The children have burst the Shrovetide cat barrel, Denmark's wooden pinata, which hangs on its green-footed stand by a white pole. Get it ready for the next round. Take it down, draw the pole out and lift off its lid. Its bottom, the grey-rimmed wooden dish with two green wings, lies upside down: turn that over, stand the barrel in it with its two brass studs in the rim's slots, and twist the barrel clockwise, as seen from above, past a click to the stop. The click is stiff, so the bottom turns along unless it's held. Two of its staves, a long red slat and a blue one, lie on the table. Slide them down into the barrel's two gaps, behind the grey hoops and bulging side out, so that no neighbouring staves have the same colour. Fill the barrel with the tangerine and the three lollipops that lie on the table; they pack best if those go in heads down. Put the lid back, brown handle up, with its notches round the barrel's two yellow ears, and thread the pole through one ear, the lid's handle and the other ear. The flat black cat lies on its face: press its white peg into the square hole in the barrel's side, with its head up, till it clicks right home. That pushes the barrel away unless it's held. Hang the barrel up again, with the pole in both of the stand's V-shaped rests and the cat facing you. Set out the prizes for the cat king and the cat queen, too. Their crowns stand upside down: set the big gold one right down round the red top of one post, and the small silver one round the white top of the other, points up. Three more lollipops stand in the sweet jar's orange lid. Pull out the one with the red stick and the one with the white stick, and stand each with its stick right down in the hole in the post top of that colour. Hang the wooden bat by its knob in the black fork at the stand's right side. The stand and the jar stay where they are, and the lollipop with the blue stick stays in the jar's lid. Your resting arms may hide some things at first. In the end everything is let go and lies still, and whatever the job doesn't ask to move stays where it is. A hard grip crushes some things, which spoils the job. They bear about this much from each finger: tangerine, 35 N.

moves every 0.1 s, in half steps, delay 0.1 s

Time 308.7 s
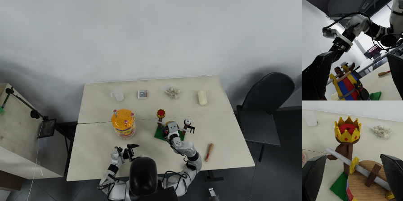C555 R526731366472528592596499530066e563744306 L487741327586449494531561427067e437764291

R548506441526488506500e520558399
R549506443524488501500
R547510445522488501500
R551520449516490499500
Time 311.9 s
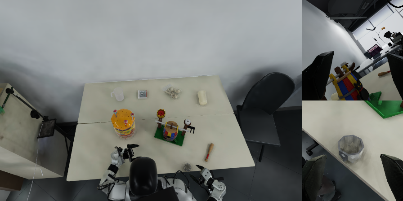C555 R565778311435541564570499571066e564745253 L487741327586449494531561427067e437764291

R503502488
R503502488
R503502488
R503502488
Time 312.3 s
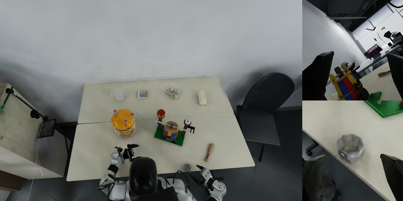C555 R566778311435541564570500571066e564745253 L487741327586449494531561427067e437764291

R503502490
R500502494
hold
hold
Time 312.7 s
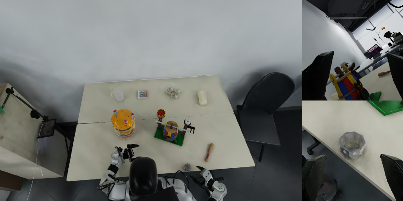C555 R566779310435542564570501571066e564744253 L487741327586449494531561427067e437764291

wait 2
R487512511500490500500
R479520519500480500500
R475528521498478498500
R479528513496480498500e518498529
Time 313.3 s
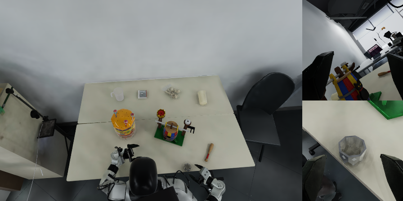C555 R563780313430541559564500577066e565745256 L487741327586449494531561427067e437764291

R486520505496486498500e519488519
R488514505498494500500
R485512509500498502500
R487510511
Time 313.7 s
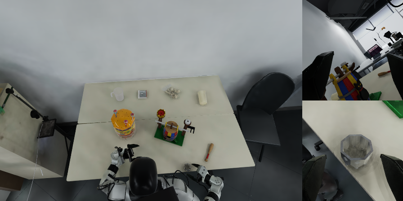C555 R561783314427543553559501581066e567745259 L487741327586449494531561427067e437764291

R485510511500494500500
R485512509500494498500e509494513
R486514507e511492513
R490508505
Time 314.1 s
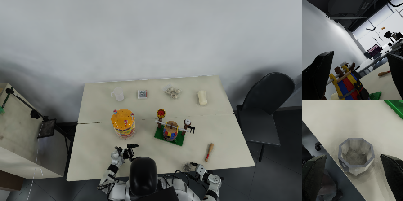C555 R558785315426543551556500583066e568745260 L487741327586449494531561427067e437764291

R494504504
hold
hold
hold
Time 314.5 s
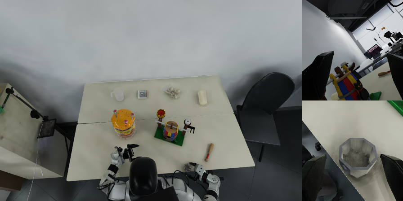C555 R558785316426543551557500582066e569744261 L487741327586449494531561427067e437764291

R496500506500498500460
R494500508500498500460
R492460506500498502460
R490420501498500504460
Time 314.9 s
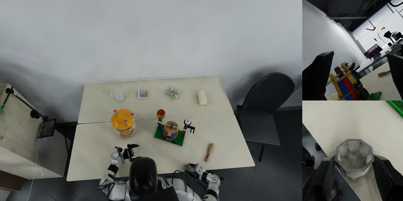C555 R557784316425543550556501583042e569742260 L487741327586449494531561427067e437764291

R471410508497500518460
R451424521496500530460
R439442522492500540490e510474505
R437450516488500541490e508480506
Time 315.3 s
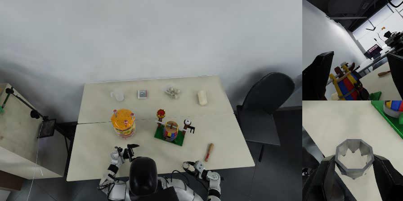C555 R551771317420535548555512583042e571735258 L487741327586449494531561427067e437764291

R433456514485500543490
R431458512485502545490
R431458512485500543490
R431458512485500543490
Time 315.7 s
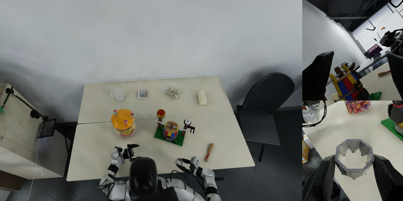C555 R539763320413518546550532581042e572733259 L487741327586449494531561427067e437764291

R433458512485498543490
R431458510485498543490
R431458510485498543490
R431458510485498545490
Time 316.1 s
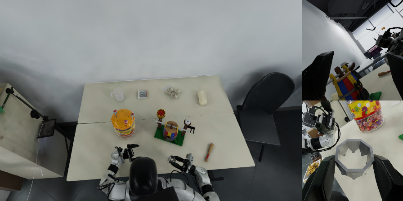C555 R528756322411499545539550577042e572736261 L487741327586449494531561427067e437764291

R431458510483498545490
R431458508483498543490
R432458506483496543490
R432458506485496543490
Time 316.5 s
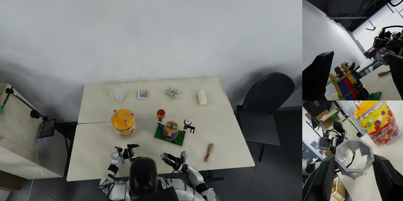C555 R516749325414480546524565572042e570742263 L487741327586449494531561427067e437764291

R429458508485496545490
R430458506483496543490
R434462504486496539490
R442466501488494533490
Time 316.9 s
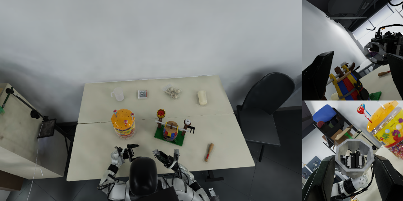C555 R505742327421463549506575566042e566751266 L487741327586449494531561427067e437764291

R450472499490494529490
R466480496495496518490
R472482494495496514490
R474480496497496514490
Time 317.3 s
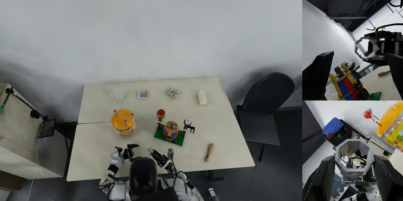C555 R500739328426456551496579561042e561757267 L487741327586449494531561427067e437764291

R474478496499496516490
R476480497499496514490
R478484495499498512490
R478484495501498510490
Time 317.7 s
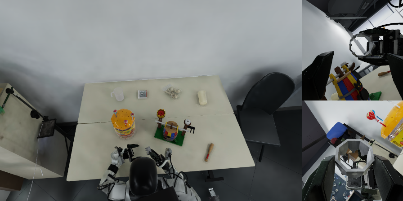C555 R496737329429452552489580559042e557760268 L487741327586449494531561427067e437764291

R478484495501498510490
R480484495502496508490
R484488493502496506490
R488492493
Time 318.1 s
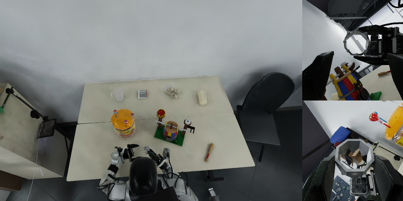C555 R495736329432449553485580558042e555762269 L487741327586449494531561427067e437764291

R490492493
R492492494
R492490494
R492490494
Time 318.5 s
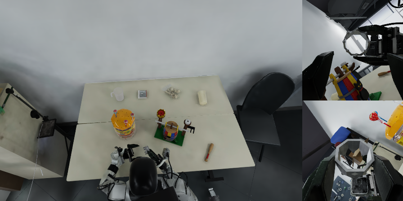C555 R494735329432449553484580557042e555762269 L487741327586449494531561427067e437764291

R494494494
R496494494
R498496496
R498496498
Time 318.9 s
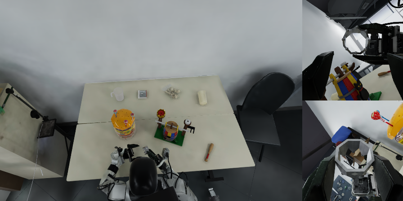C555 R493735329432448552484580558042e554762269 L487741327586449494531561427067e437764291

hold
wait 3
L522482501500500502500
L544466501
L554464497500500506500
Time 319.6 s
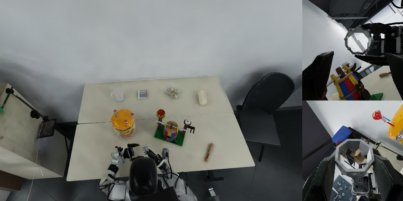C555 R493735329432448552484579559042e554762269 L489738328586449495532560427067e437763291

L550468497
L530482498500500502460
L514492497502500500460
L504496498500500498460
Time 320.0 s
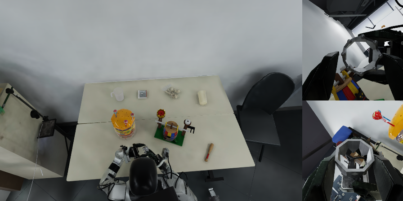C555 R493735329432448551483579559042e554762269 L495735328587451496530561427042e437763292

L504496498500500498460
L504496498500500498460
L502496498500500498460
hold
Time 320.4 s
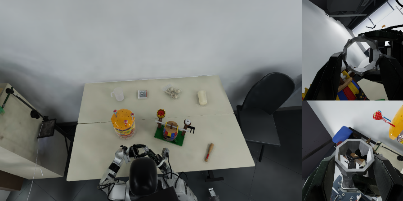C555 R493734328432447551483579559042e554762269 L495735328587451496531561427042e437763292

hold
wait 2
R500502500500500498516
R500502500500500498516
R500502500500500498513
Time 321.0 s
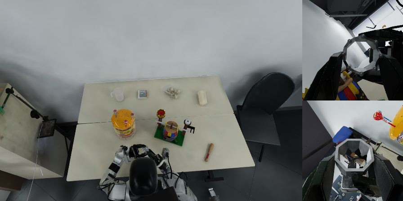C555 R493735328431448551483579558055e554762269 L496734328586450496531560427042e437763292

hold
hold
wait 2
R521516485
R540534470
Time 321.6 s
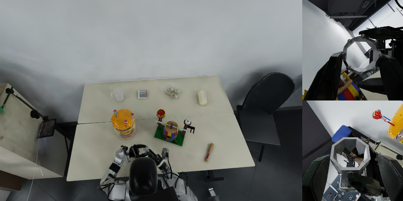C555 R494735328431447550483579559056e555761268 L496734327586450495531561427042e437763292

R542536470500502498500
R527542484503504486500 L498518506493498516490
R514548495507506476500 L495534512486498531490
R502562504508506464500 L495544514480496539490
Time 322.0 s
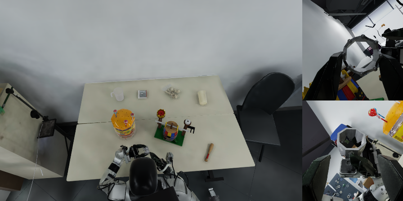C555 R500742324429452551490579560056e558757263 L495738329591458498526561425042e434762292

R493566512506508458500 L497542514478496539490
R489568513507508454505 L497542512478496539490
R489568515507510454505 L497542512480496539490
R489568515507510454505 L497544512480496539490
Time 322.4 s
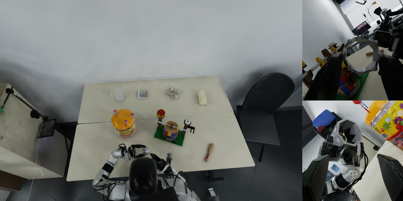C555 R498753325421469553513576564060e559757263 L494746331598483504513556418042e428756290

R487568515507510454500 L497544514480496539490
R489564513507510454500 L495542514480496541490
R489560513507510454500 L495542514480494541490
R491552512507508454500 L493544514480494541490
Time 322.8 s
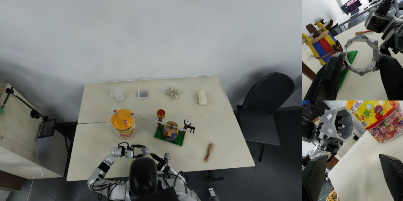C555 R496764328418489556536566566062e559758265 L493754333599509506502547412042e423750291

R491548510507508454500 L493544514480494539490
R492540506507508454500 L493546516480494541490
R494532504509508456500 L493546514478494541490
R496526502509508456500 L491548514477494543490
